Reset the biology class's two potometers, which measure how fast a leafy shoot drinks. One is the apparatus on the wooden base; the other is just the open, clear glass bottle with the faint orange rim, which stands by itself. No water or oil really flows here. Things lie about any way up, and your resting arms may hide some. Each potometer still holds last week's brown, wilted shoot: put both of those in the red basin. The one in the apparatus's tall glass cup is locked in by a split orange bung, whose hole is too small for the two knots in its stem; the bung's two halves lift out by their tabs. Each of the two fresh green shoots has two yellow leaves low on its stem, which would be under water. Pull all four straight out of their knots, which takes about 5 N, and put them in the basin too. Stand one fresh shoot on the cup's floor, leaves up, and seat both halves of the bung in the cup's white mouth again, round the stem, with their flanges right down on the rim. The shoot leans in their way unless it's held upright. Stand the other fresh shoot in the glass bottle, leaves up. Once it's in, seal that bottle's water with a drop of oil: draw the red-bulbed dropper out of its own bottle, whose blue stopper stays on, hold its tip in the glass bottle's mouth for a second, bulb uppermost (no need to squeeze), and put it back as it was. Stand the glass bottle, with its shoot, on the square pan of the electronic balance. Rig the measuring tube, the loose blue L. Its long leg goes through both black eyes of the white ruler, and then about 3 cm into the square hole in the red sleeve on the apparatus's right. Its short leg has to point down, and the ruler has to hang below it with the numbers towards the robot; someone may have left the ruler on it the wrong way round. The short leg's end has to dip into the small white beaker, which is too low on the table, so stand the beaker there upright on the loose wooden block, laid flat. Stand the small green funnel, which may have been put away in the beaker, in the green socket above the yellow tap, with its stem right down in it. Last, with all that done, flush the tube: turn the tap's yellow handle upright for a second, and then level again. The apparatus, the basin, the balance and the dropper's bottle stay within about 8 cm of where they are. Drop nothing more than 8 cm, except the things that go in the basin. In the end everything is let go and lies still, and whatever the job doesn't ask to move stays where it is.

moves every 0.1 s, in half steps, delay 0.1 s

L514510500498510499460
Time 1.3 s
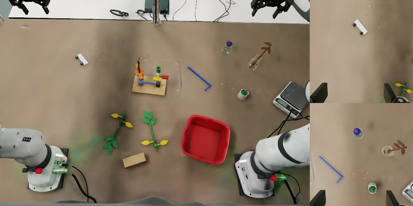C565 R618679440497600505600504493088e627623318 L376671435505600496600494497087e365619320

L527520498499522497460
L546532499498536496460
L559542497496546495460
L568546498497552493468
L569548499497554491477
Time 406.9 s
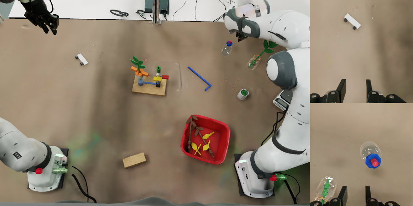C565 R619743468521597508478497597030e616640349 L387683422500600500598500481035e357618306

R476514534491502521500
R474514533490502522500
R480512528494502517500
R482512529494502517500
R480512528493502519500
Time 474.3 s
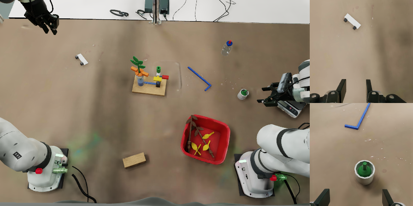C565 R640763387443576531548500588078e632621305 L387683422500600500598500481035e357618306

R494488517
R496486517
R497486515
R497488515
R497488515
R497488515
R497488515
R497488515
R499488513
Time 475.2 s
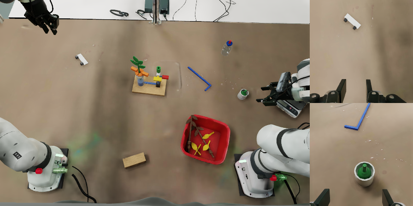C565 R639763388443576531548500588078e632621305 L387683422500600500598500481035e357618306

R498490511
R500494504
hold
hold
hold
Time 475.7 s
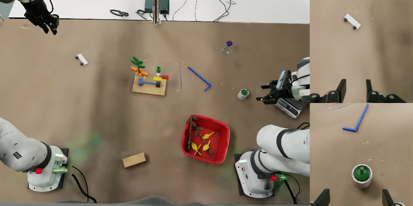C565 R639761389443576531549500587078e631621305 L387683422500600500598500481035e357618306

R481512519500500500460
R464522534500500500460
R462526533498498499460
R463538531498498499468
R471542527498498499477
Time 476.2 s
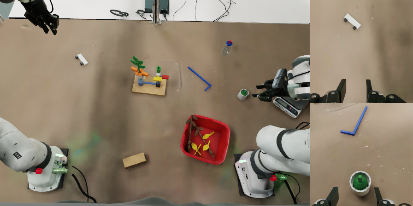C565 R635762392444576532549500587051e631621307 L387683422500600500598500481035e357618306

R475544524500498500487
R480542520
R485538519
R490534515
R491530513
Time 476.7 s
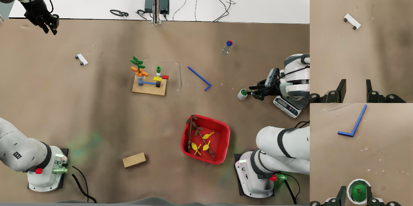C565 R630767396444576532550501587033e633622313 L387683422500600500598500481035e357618306

R491530511
R491530511
R491530511
R494526510
R496520507
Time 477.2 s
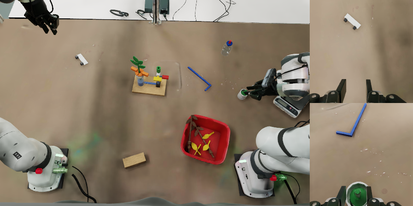C565 R628770397444576532550501587033e634623316 L387683422500600500598500481035e357618306

R500516504
R502514504
R502514504
R502514504
R501514503
R501514503
R501514503
R501514503
R501514503
R501512503
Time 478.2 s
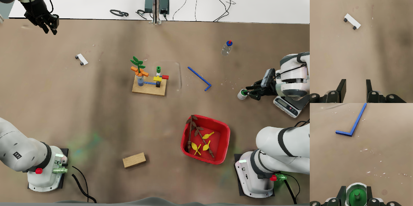C565 R627771398444576532549500587033e635623318 L387683422500600500598500481035e357618306

R501508503
R502504501
hold
hold
hold
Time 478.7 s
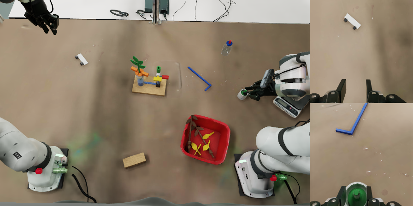C565 R627772398444576531548500588033e636624319 L387683422500600500598500481035e357618306

hold
R502498501500500500467
R502498501500500500467
R502500501500500500470
R501500498500500500480
R501500498500500500490
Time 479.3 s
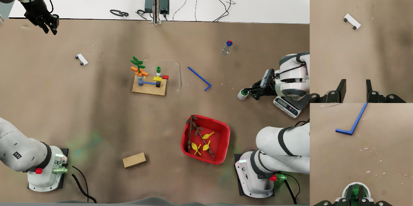C565 R627772398444576531548500588010e636624319 L387683422500600500598500481035e357618306

R501500498500500500491
R501500498500500500491
R501500498500502500491
hold
hold
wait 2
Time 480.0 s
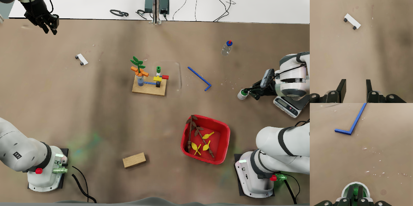C565 R627772398444576532549500587009e636624319 L387683422500600500598500481035e357618306

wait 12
R499486497 L517500499500496496522
R499470497 L534500498501494491522
R499454497 L550500499501492487519
R498438499 L560500498501490487510
R496428500 L569500497503488485500
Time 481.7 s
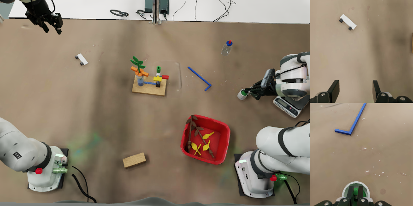C565 R628771398445577532549499587009e634623317 L391683422504600500598496483057e357618306

R494422498 L576500497504486483500
R492420497 L581500495505486482500
R491420496495500504491 L584500495504486479500
R472424499488504511491 L584500492504486479500
R456430502481510519491 L582498491504486479500
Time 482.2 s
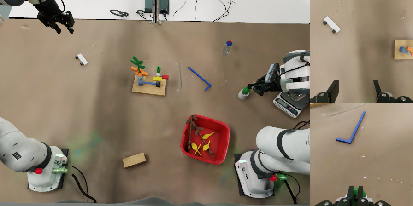C565 R628761399445577533549498587009e630621308 L403683422514599502598487489057e358618306

R436434507473516528491 L580498490504486479500
R423436512468520532491 L581496488502486478500
R416436520464520534491 L581496488502486478500
R412434526461522534491 L582496491502486478500
R410434530460522536491 L582498491502484478500
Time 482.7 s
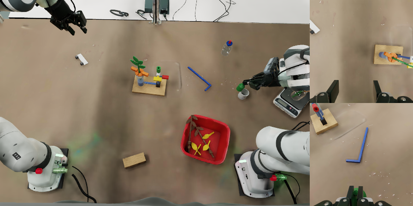C565 R617750400435571528557520580009e626620302 L420683421528596506596472496057e358618305

R407434533457522537491 L582498491501484477500
R432448528470516528491 L556498491501488484500
R431448529468514527491 L556498491501490484500
R426446531464516529491 L560496491499488483500
R413440535460518533491 L573496490499488480500
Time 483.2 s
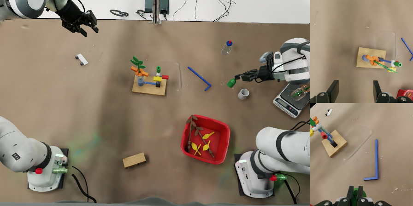C565 R604742403426564522560546566009e625620302 L433683420538592509592461502057e358618304

R407438538456518536491 L580496490500488478500
R404438538453516536491 L582498491500488478500
R405438537451516535491 L583498494500486478500
R430454531464510527491 L558500495500490486500
R430454531462508526491 L559500497498490484500
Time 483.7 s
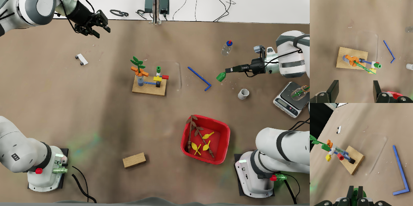C565 R589733406417554517555570546009e625620304 L447682419550586512586449507057e359618304

R424448530458510528491 L565500499496488483500
R438456527466506523491 L551502502499490487500
R432454528463506524491 L558504502497490486500
R424448530457506527491 L567504500498490484500
R413442532450508530491 L578502500497490482500
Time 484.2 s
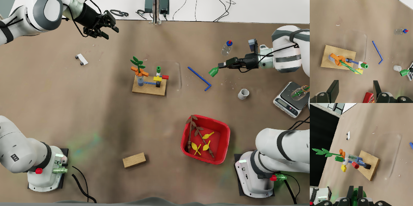C565 R579727409412546513548582530009e625621308 L456682418556582513581442511057e360617304

R406438535447506530491 L585504500497490479500
R429452528460502522491 L563504502497492486500
R429452528459502523491 L562506504497492486500
R427448529453502525491 L566502504498490484500
R440456523463500521491 L553502506499492487500
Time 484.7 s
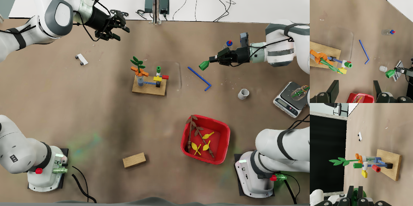C565 R566719413407536508537593506009e626622312 L468682417564575515573434516057e363617306

R432454525458500521491 L560504503498494484500
R425448528454500523491 L567504503498494484500
R414440530446498525491 L577502502499494480500
R407438530443496525491 L586502503499494480500
R431452527457496520491 L563504505501496487500
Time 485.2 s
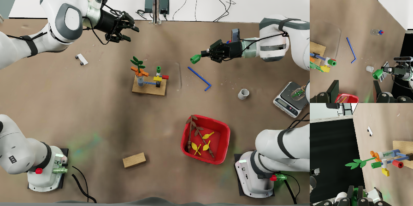C565 R555712416403526503525595483009e627623318 L479681416572568517564427522057e366618308

R431454527457494520491 L566502509501496487500
R428450527451494521491 L571498512501496484500
R442456524460494517491 L559496512501498487500
R434454524458492518491 L566496512501498487500
R430450524454492520491 L571496512503496485500
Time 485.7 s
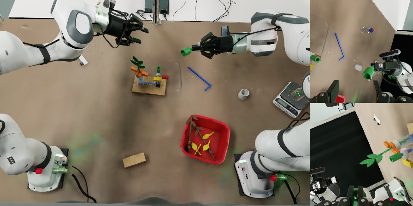C565 R542705419401515497515590459009e627625325 L490682414578560518555421526057e370618311

R441456522460492517491 L563494512501498487500
R441458522461490516491 L557498511502498489500
R447462520463490514491 L551498514503498492500
R448462521463490514491 L545496515503498492500
R452464519466492512491 L542496513503500492500
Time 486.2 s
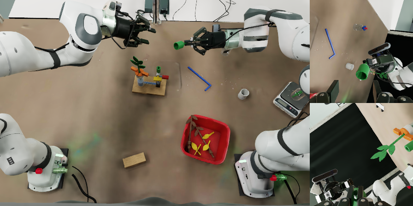C565 R533699422400506493509581442009e627627331 L498681414582554520548417529057e374619313

R464472515475492510491e491516532 L535496513503500495500
R471474512477492509491 L532496513505500496500
R474476512478494508491 L533496512505500496500
R476478511478494508491 L534496510504500493500
R476478511481494507491 L534498510503500495500
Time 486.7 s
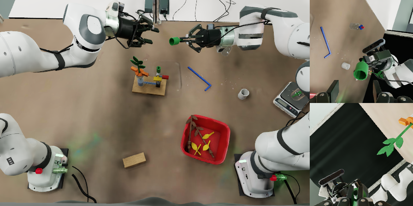C565 R528696423400501491507575434009e627629334 L502681414583552520545416530057e376619314

R476478511481492507491 L534498510503500495500
R475478510481492507491 L533498512503500495500
R479480510481492507491 L530498512505500496500
R483484508484494506491 L526498512
R487486506488494504491 L521498511
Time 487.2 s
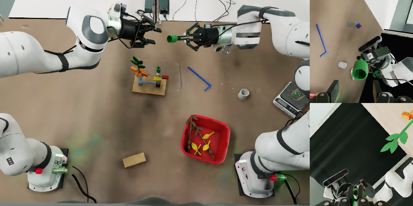C565 R525694424400498490506571430009e626630336 L504681414584550520543415531057e377619315

R490488505488494504491 L520496510
R490488505489494502491 L520496510
R490488505491494503491 L520498510
R491488503491494503491 L518498509
R491488503491494503491 L517498511
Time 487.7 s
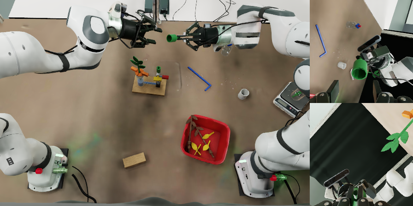C565 R525694424401498490505570429009e626630336 L505681414584549521543415530057e378619315

R491488503491494503491 L517498511
R491488503491494503491 L517498511
R491488503491494503491 L517498511
R492492505492494502491 L517498511
R495496504494496501491 L516500508
L513500506
L508500503
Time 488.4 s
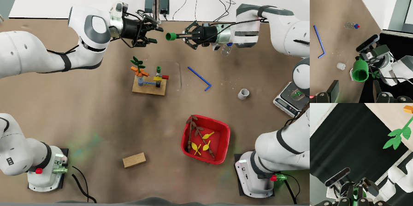C565 R523692425401496488506568427009e626631338 L506681415585549521542414529057e379620316

L503498502
hold
hold
hold
hold
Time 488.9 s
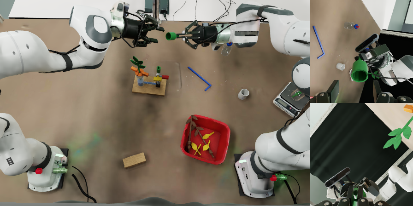C565 R523692425401495488506567426009e626631338 L507681416585549521542414529057e380620316

L518506509
L532512516501498503500
L534516517
L538520515
L536520514
L532516513
L527512513
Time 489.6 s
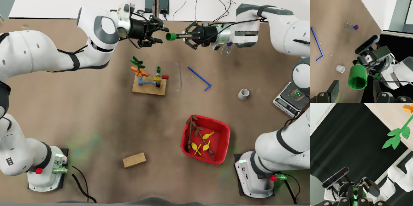C565 R523692425401496488506567426009e626631338 L513684417584550522543414528057e385622319

L520508510
L518506509
L517506506
L517506506
L517506506
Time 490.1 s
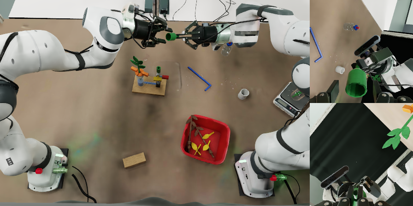C565 R523692425401496488506567426009e626631338 L516686419584550522544414528057e388623321

L512504503
L508502503
L503500502
hold
hold
